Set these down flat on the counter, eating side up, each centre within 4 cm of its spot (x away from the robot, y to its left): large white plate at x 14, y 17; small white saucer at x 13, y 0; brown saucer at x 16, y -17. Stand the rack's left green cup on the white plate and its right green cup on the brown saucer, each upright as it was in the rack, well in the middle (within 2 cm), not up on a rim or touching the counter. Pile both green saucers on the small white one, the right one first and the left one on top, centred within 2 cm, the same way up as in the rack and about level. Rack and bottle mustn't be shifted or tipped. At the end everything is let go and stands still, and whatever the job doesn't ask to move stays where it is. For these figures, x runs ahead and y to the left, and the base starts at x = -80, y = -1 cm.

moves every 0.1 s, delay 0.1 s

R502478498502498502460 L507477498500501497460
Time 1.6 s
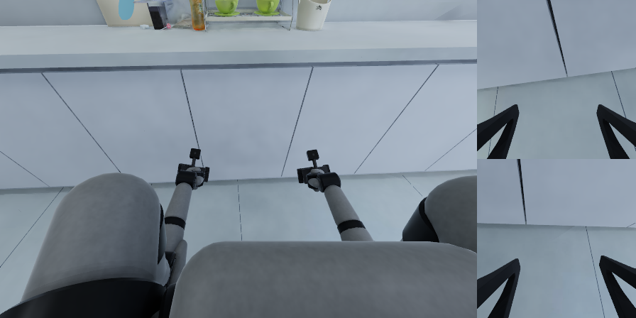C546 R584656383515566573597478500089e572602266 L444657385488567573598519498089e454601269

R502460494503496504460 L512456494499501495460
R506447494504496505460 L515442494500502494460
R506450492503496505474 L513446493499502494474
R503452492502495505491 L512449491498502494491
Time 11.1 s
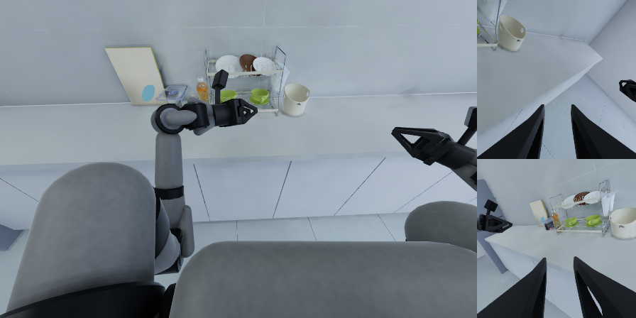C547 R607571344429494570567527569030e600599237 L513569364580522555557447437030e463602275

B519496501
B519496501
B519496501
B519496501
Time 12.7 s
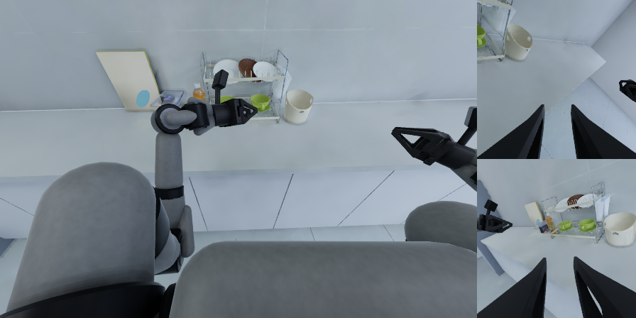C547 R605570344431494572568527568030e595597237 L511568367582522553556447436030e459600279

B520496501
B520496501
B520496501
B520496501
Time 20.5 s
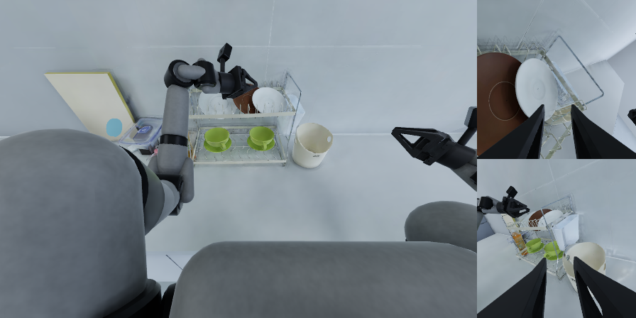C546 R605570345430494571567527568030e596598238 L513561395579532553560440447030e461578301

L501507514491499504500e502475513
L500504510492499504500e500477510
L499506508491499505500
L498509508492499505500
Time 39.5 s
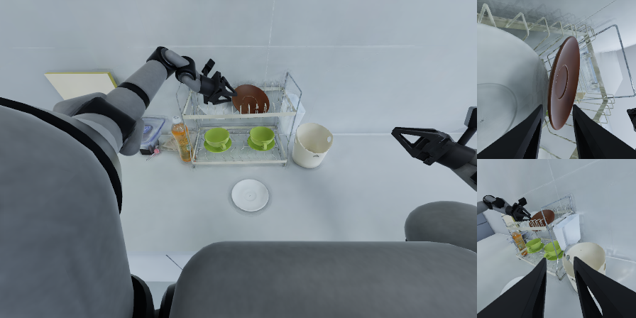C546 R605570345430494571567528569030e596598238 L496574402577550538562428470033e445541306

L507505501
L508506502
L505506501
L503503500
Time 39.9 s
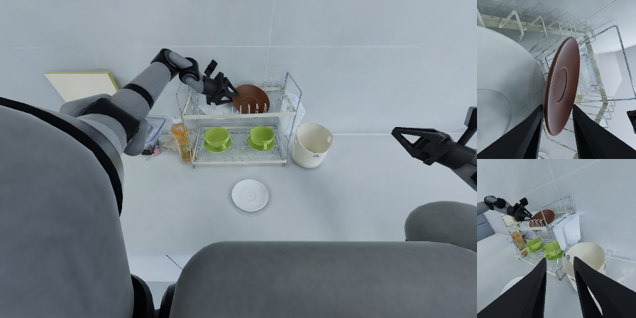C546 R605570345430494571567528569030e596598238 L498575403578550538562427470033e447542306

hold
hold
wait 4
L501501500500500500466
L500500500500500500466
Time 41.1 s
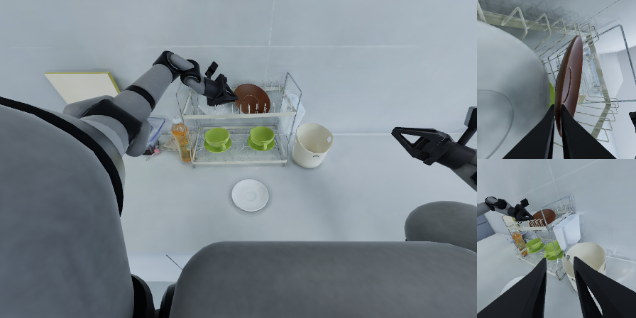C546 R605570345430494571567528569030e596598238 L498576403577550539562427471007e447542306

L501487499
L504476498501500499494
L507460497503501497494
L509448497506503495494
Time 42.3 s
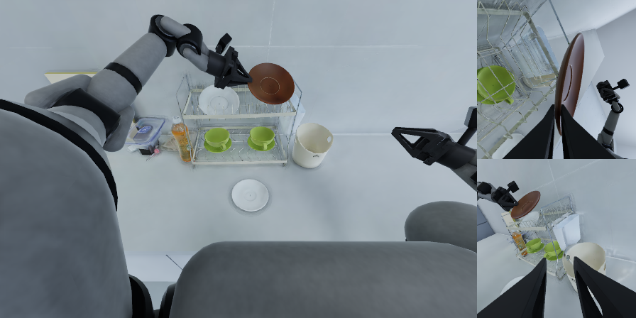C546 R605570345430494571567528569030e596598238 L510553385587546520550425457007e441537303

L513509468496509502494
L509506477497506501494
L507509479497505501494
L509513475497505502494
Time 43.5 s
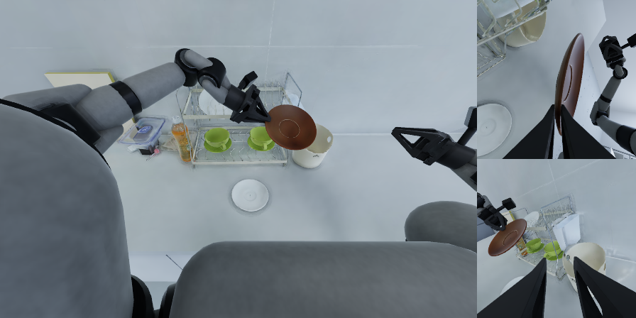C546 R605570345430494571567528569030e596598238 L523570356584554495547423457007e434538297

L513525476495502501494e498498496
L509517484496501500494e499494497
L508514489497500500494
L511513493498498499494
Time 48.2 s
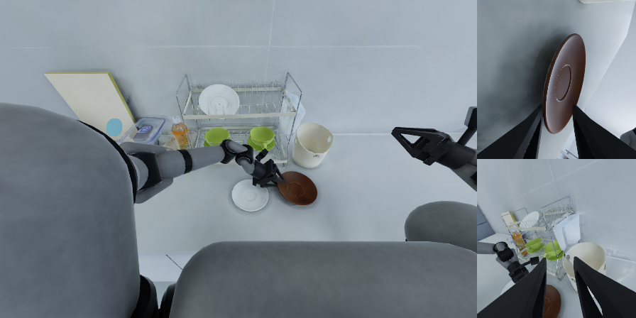C546 R605570345430494571567528569030e596598239 L541632345581558492557418492033e450562301

hold
R490494510499499500500 L494498500
R481488520498498499500 L488497501
R474484526497497499500 L484496501
R484483516 L488497501
R484486515499499499500 L489490501
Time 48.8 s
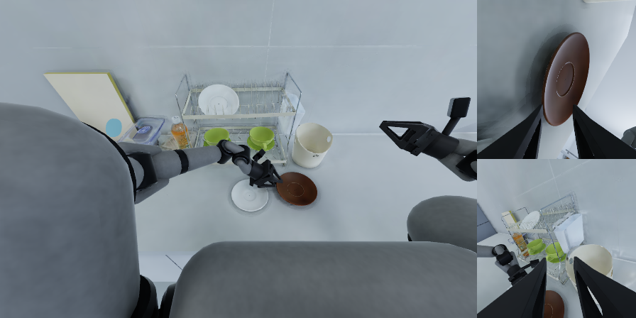C546 R599567352428497569565530570030e598596243 L538632345581558493558419492034e448561300

R480487519497499498500 L487484501501501500500
R473486524496498499500 L483482502501501501500
R483484515 L487489502
R483485514499499498500 L482490500502502503500
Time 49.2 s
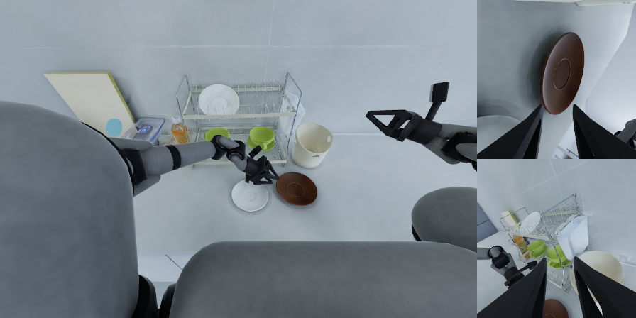C546 R591564359427500568565532569030e600594250 L534628346581558493558419491034e444558300

R479487518497499498500 L475488499504503503500
R473486523496497499500 L469484501505503504500
R484483514 L478492500503502503500
R484485513499499499500 L475496498504503504500
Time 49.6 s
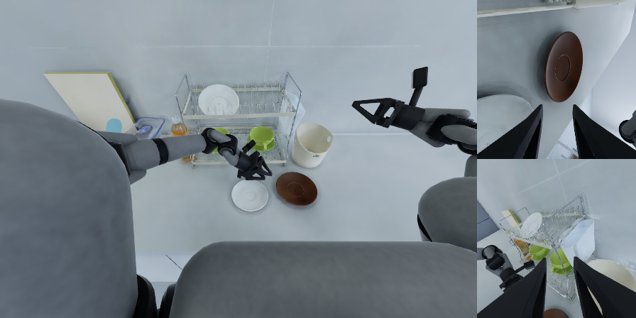C546 R582559366425504566563533570030e601592258 L526623346579560494559421486034e439553298

R481488518497500498500 L468496495506504506500
R472486522496498498500 L460494496507505507500
R485483514 L472495500504503505500
R485486513499500499500 L473496498504503505500
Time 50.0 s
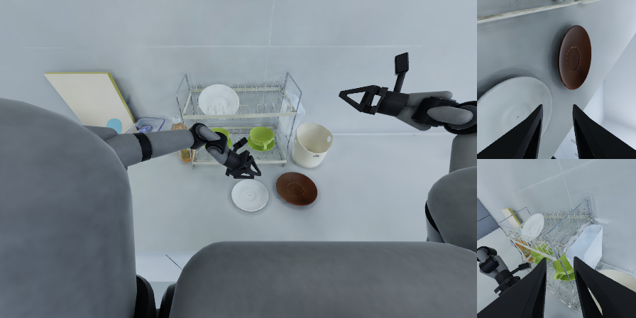C546 R574555372424508564563535570030e601588267 L515621346575566495563426477034e433547294

R480489518497500499500 L468496496506504505500
R471488521495499499500 L461493495507505506500e481485483
R485484514 L471497498504502505500
R484485513499500498500 L474495499504502505500
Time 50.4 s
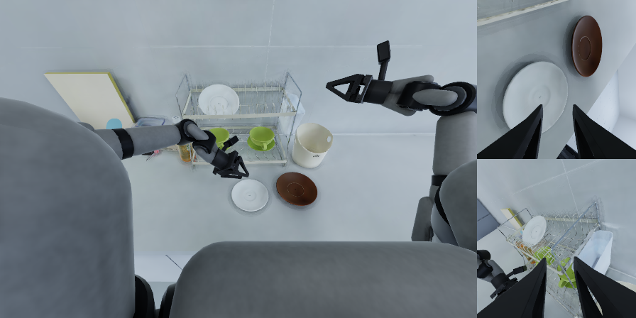C546 R565552378423512563562537569030e599584276 L504619344570571496566433468034e428542290

R478490517496500498500 L468496496505503506500
R471490521495499498500 L461493495507504506500
R484486514 L471495499504502505500
R483487513498500498500 L473495497504502505500
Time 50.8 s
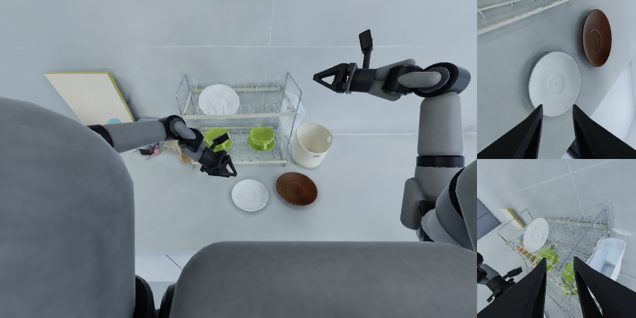C546 R557549385423517561562539568030e596579284 L493618344566575499569439460034e423538285

R476492516496500498500 L469494496505504506500
R468493520494499498500 L460492495507504507500
R481489512 L472494499504502505500
R481490512498500498500 L474494496504502505500
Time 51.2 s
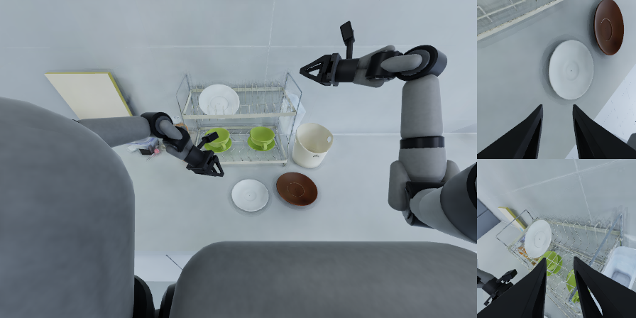C546 R548547390422522559562542566030e591574292 L482616343561580502571447453034e420532280

R475496515495500498500e489482517 L469493495505503506500
R467500518493500498500e485478520 L461490495507504507500
R479494510497500499500 L472493499504502505500
R479494508497500500500 L475493497504502505500
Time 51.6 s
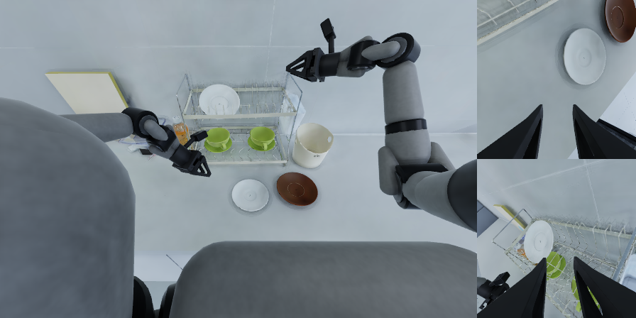C546 R538547396423529557564545562030e587568299 L471613341555583505572456446034e417527274

R472504511494500500500 L469493495505503506500
R464509514491499499500 L461490495506504507500
R465512512491499499500e481485514 L458488496507503507500
R470513511492500500500e483487510 L462488494507504507500
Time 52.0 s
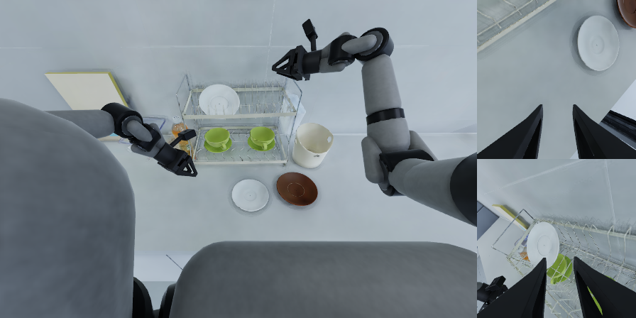C546 R528550401423535554564550558030e580565304 L460611340549587509572466440034e416522268

R470516509492500501500 L462489493506504507500
R481509506495500501500 L475492496503502505500
R481512504495501501500 L475492496503502505500
R481519505494502501500 L470491495505504506500
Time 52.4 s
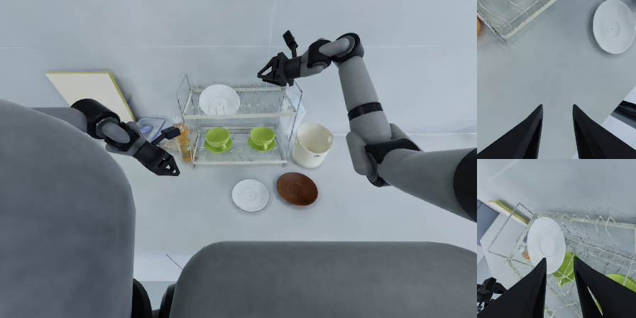C546 R518557403423540550563556553030e573562307 L448608339543590513572476434034e415517260

R476523505493501501500e486497504 L465489494505503507500
R484516504495501500500e493495503 L473491495503501505500
R488513502495501501500 L481493496503502504500
R489510502496501501500 L483494495503503503500
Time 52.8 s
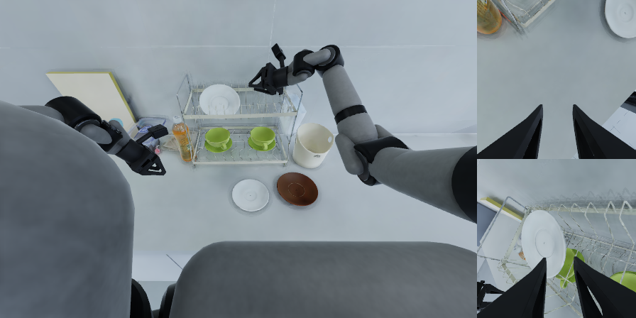C546 R511565405424544548564561547030e569562308 L438605338537591517570485430034e414514255

R487509502496500501500 L482493495502502504500
R491508502497501501500 L484494496502501503500
R492506502 L488495497502501502500
R493506501498501500500 L489496496501501502500
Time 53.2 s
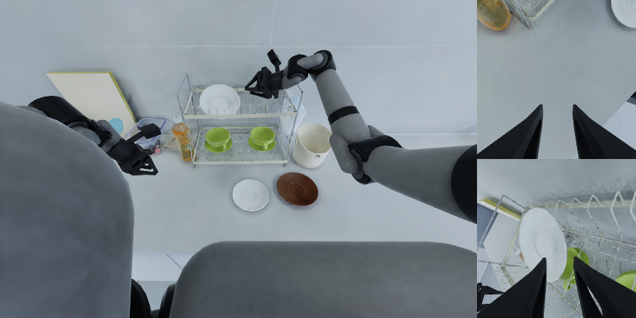C546 R508569406423544546563564543030e566561309 L432603337534592520569490428034e415512252

R494505501 L490496497
R495506501 L491496498501501502500
R495506501498500500500 L490496498
R494506501 L489497497501501502500
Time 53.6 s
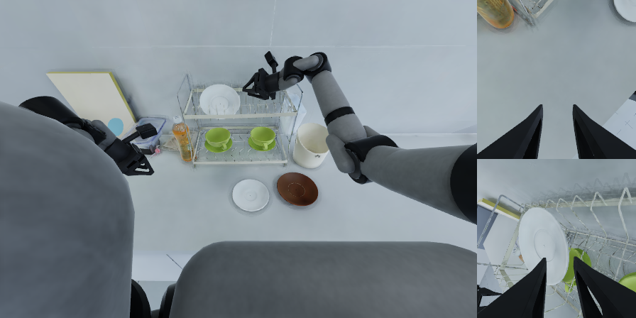C546 R506571406423545546563565542030e565562309 L430602336533592520568492427034e415511251

R497503501 L492498497
R498499500 L495498498
L496498498
L497499499
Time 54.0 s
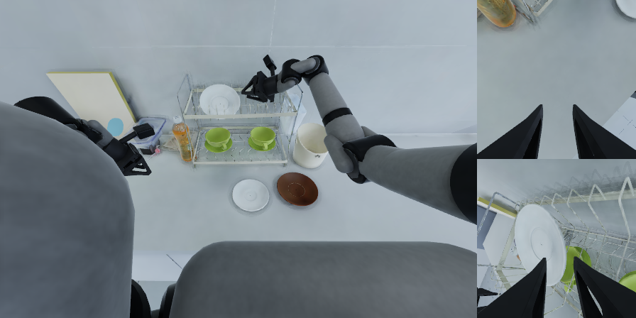C546 R505573406424546545564566541030e564561309 L428602336532592521567494426034e415511250

R499498501 L497499499
R499499501 L496499499
L497499499
L497499499
L498498500
L498498500
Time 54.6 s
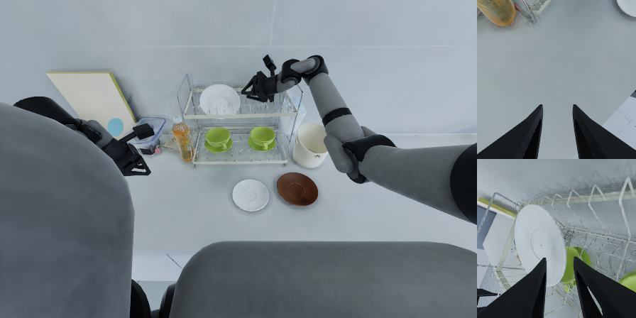C546 R505573406424546546564566541030e564561309 L428602336532593521567494426034e415511250

hold
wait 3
R499501500499500500500
R497504500498499500500
R496505500
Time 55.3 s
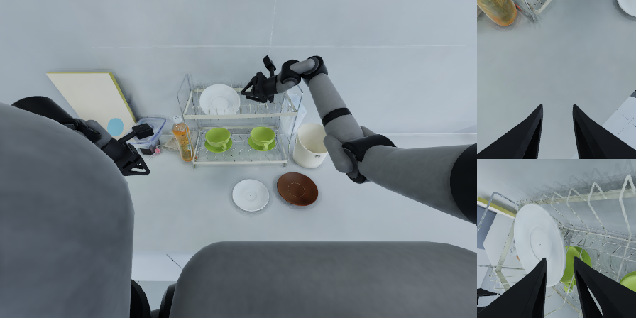C546 R505574406424546545564566540030e564561309 L428602336531593521567494426034e415511250

R497503501498499499500
R498501501
R497500500
R495502500499499500500
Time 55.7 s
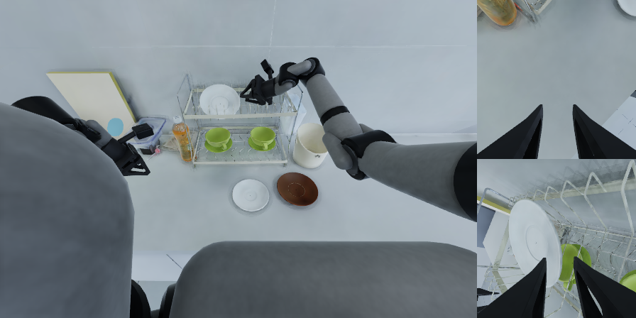C546 R504577406424548543564567539030e563559310 L428602336531593521567494426034e415511250

R494503500
R495503501499499499500
R497500501
R497500501
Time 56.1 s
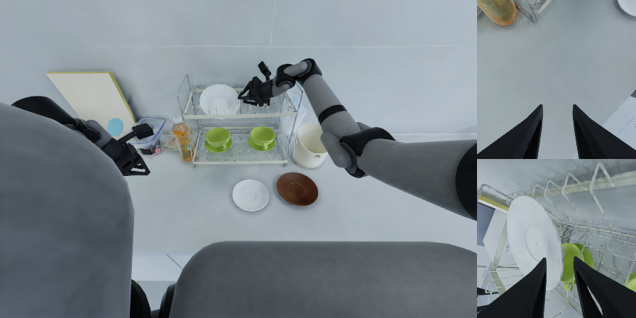C546 R502578406423549541564567539030e562558311 L428602336531593521567494426034e415511250

R495500501499499500500
R494503500
R494502501
R496500501
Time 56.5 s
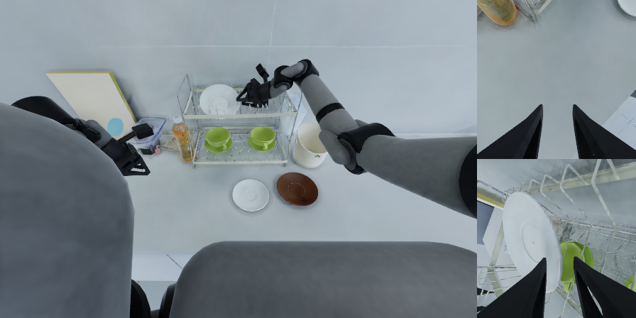C546 R500580407423550540563567538030e561556311 L428602336531593521567494426034e415511250

R495500500
R495499501
R493500501
R492500501
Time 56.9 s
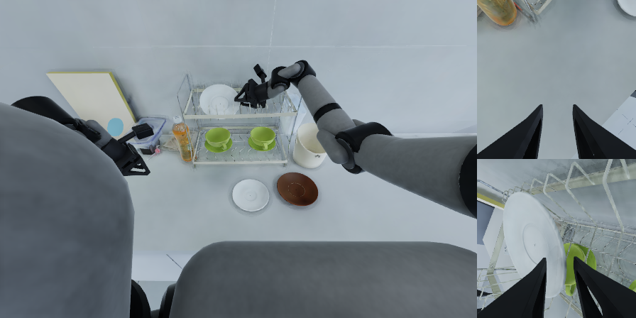C546 R498581407423550540563567538030e559556311 L428602336531593521567494426034e415511250

R495498501
R498497500
R500497501
R501498501
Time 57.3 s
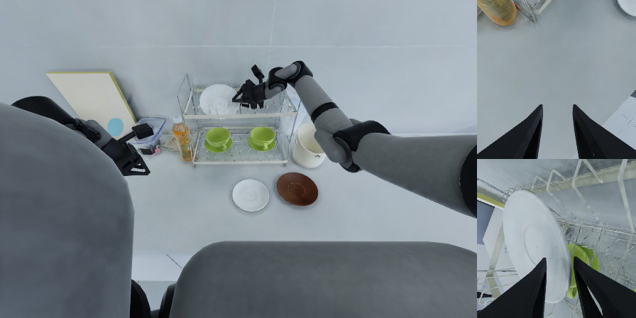C546 R496581407423550540563567538030e558555312 L428602336531593521567494426034e415511250

R500497501
R500497500
R500498500
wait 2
R501499500499500500470
R501499500499500500470
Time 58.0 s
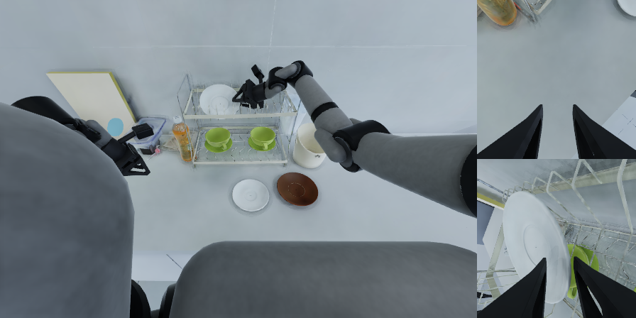C546 R496581407423550540563567538023e558555312 L428602336531593521567494426034e415511250

R500498500500500500483
R499499500500500500491
R500499500500500500491
R500498500500500500491
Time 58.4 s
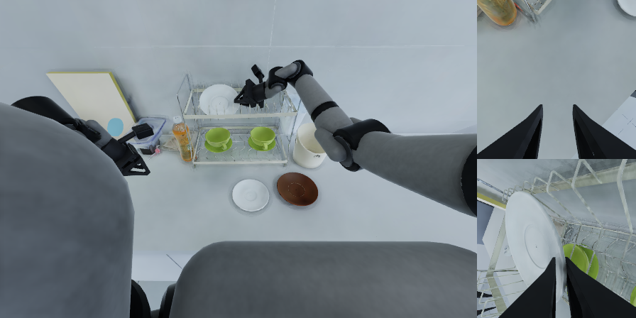C546 R496581407423550539563567538010e558554312 L428602336531593521567494426034e415511250

R500488499
R501478498501499501491
R502464501504498504491
R505454503507497506492
R508443500510494509493
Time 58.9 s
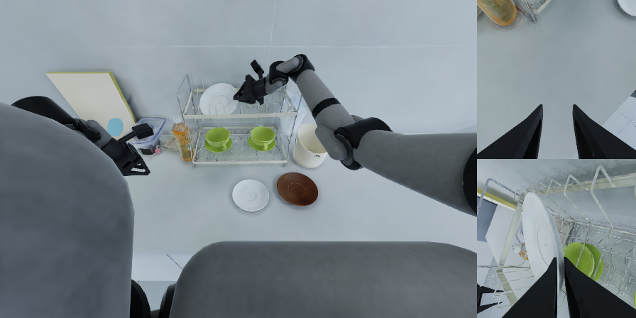C546 R496575406421549538561568541007e559553312 L428602336531593521567494426034e415511250

R507436493511490510493
R504447478509485509493
R504461466506482507494
R503483461502484504494
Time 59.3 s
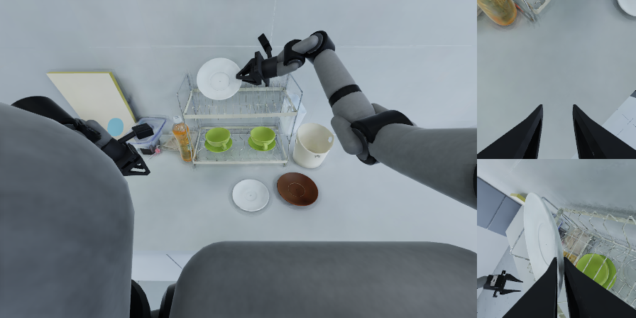C546 R498555401411533530545568558007e565550311 L428602336531593521567494426034e415511250

R502497462499487502494
R499501462499487501494
R498506462497489500494
R498509463496491500494
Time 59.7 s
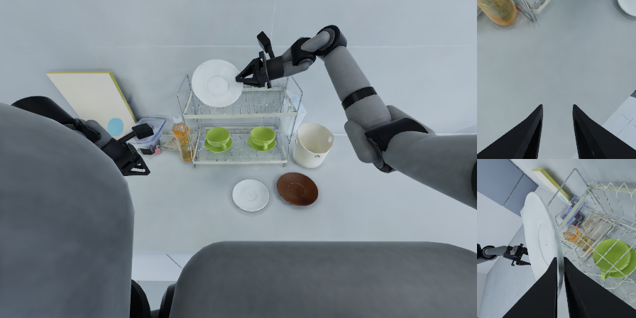C546 R498554386406532512532569565007e573553309 L428602336531593521567494426034e415511250

R498511465497492500494e519507491
R500507478498495500494e520496493
R502507480498496498494
R500506477498496499494
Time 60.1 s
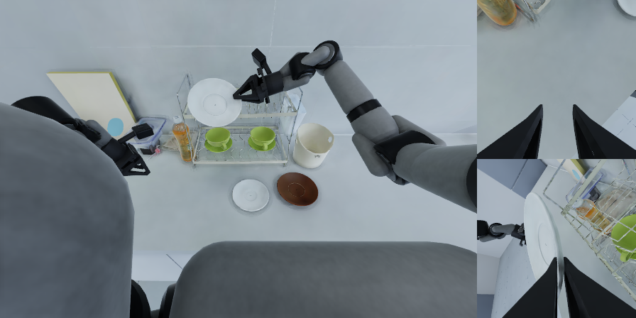C546 R497560373406534500527572564007e579558306 L428602336531593521567494426034e415511250

R495512466496494499494
R496510476496496499494e514497493
R498515478495497498494e517493493
R501514478496498497494
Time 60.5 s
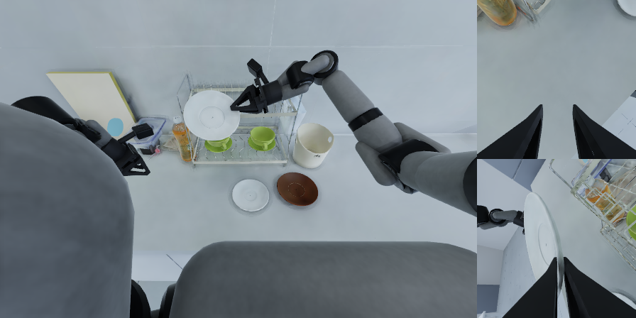C546 R494566362407536492524575561007e582561303 L428602336531593521567494426034e415511250

R498512474497497498494
R496510480497497499494
R496515482495498499494e510496495
R496521481495499497494e511495494
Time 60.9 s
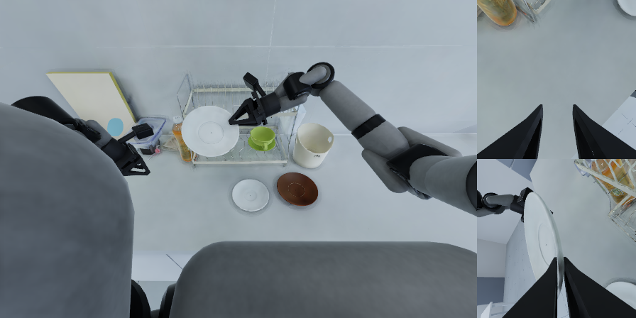C546 R493572354409539487525577559007e586561301 L428602336531593521567494426034e415511250

R496523476495499496494
R497511485496499498494
R496515488495500499494
R496524489495501497494
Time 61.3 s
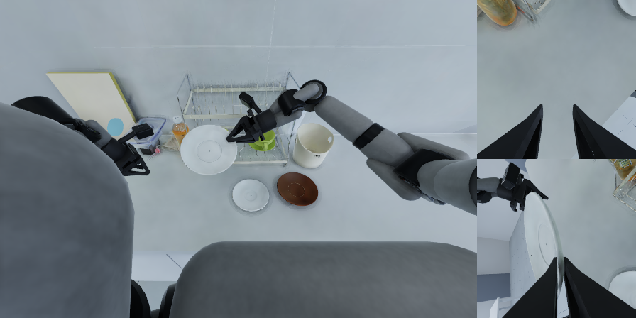C546 R492581347411543483528579554007e588562299 L428602336531593521567494426034e415511250

R494532485493502496494
R496521489494501498494
R496519497495502498494
R495525502495504497494
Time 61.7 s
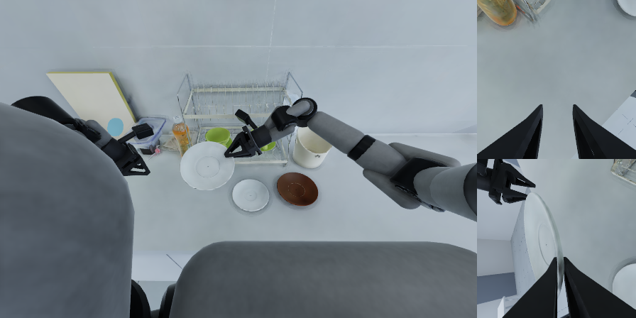C546 R490592342413546481533582547007e588566297 L428602336531593521567494426034e415511250

R491531500494505497494
R493520498496502498494e495499502
R494521503496503497494e494497503
R494523510496505497494
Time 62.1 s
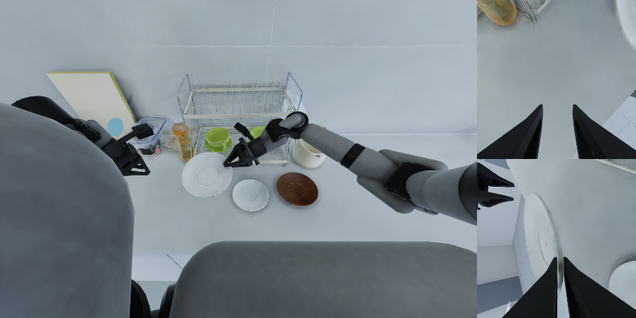C546 R488605342415549482540583539007e585568297 L428602336531593521567494426034e415511250

R491527513495507496494
R493519505497504497494
R492519505497503498494
R492523508496504498494e487499505
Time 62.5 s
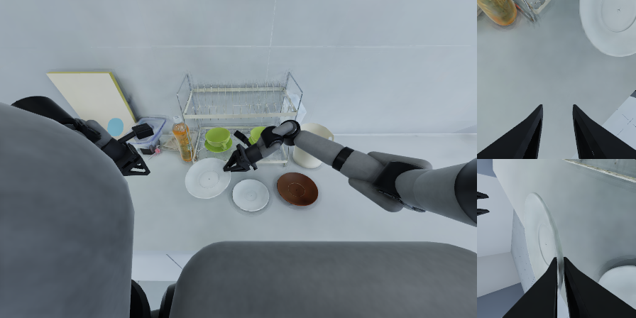C546 R487615346417554486547582532007e581569299 L428602336531593521567494426034e415511250

R492525510496505497494e485498506
R494511505498503499494
R493505505499502500494
R494507506499502499494
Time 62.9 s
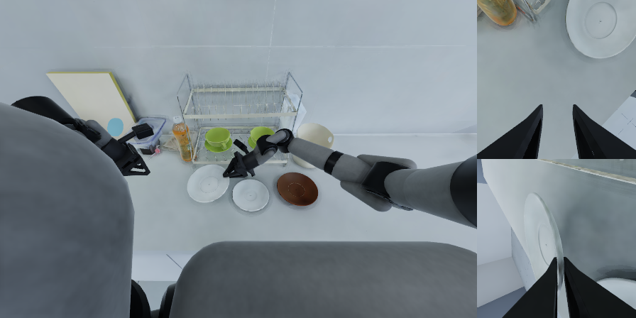C546 R485625348418556488552581525007e577571300 L428602336531593521567494426034e415511250

R495510506499503499494
R496508505
R496504504499502500494e495494503
R496501502e496493504
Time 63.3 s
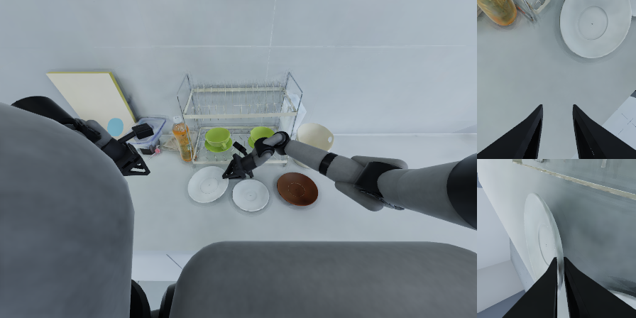C546 R485630350420559490556580522007e574571301 L428602336531593521567494426034e415511250

R496499501
R496499502
R497501502
R496502501
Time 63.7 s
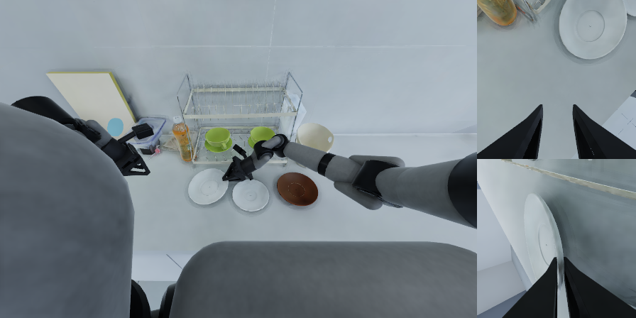C546 R485633350420559489556580521007e573571301 L428602336531593521567494426034e415511250

R496499501
R497497501
R498496501
R498496502
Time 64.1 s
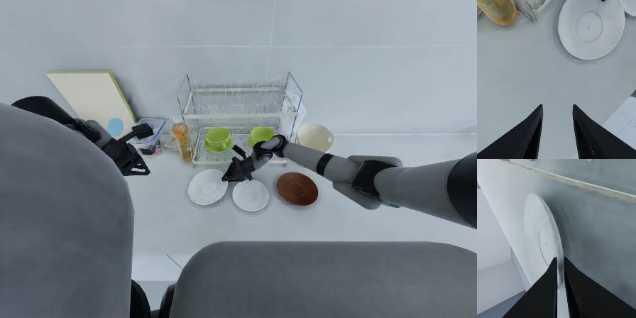C546 R484633350420558489556580521007e572571301 L428602336531593521567494426034e415511250

R499496502
R498496501
R498497501
R499497501
R499497501
R499498500
R499498500
R500498500
R500498500
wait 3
R500499500501500500528
R500499500501500500528
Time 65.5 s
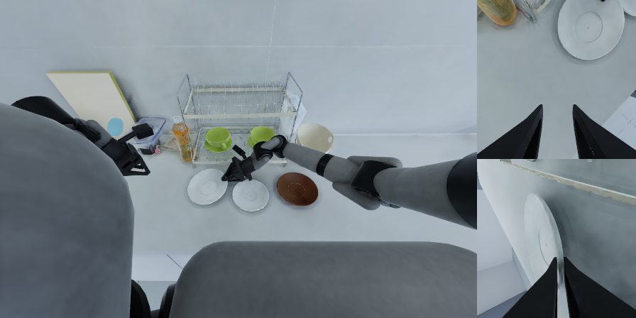C546 R484633350419557490555581521009e572571301 L428602336531593521567494426034e415511250

R501500500500500499522
R503503500
R503502500
hold
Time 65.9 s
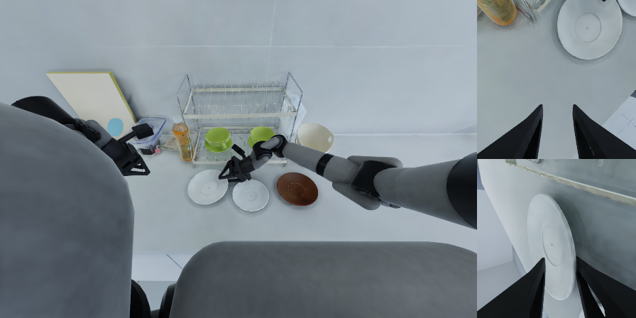C546 R483632350418557490554581522032e572571301 L428602336531593521567494426034e415511250

hold
R510497503
R518494507
R525482508503500503500
R524471505505499506500
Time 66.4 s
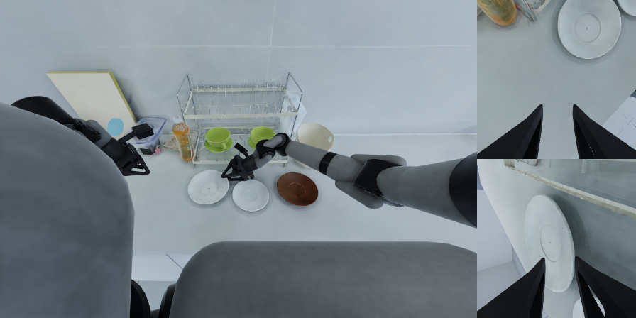C546 R487631352418557490554581522032e575570301 L428602336531593521567494426034e415511250

R523469501510498510500
R522471499514499512500
R521482498516500511500
R520491495516500510500
